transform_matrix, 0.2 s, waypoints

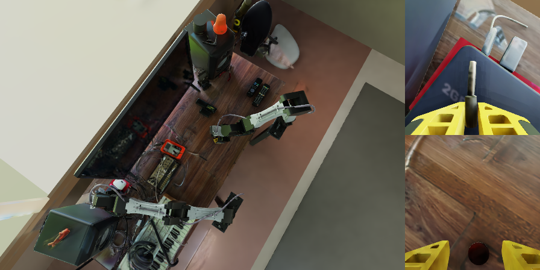R 290 -9 56, 52 39 -76, 58 -82 -2, 42. L 575 600 86, 47 34 -81, 58 -81 0, 9. Camera 221 236 1251, 11 -17 -98, -83 -55 0
right matrix: 0.631 0.577 0.518 0.290 0.426 -0.816 0.390 -0.009 0.648 -0.025 -0.761 0.056; gripper: 0.042
left matrix: 0.661 0.584 0.472 0.575 0.473 -0.812 0.342 0.600 0.583 -0.002 -0.813 0.086; gripper: 0.009

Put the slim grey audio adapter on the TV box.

right matrix: 0.631 0.576 0.520 0.290 0.425 -0.817 0.389 -0.010 0.649 -0.025 -0.760 0.056
left matrix: 0.667 0.579 0.468 0.574 0.472 -0.815 0.336 0.598 0.576 -0.003 -0.817 0.082; gripper: 0.000
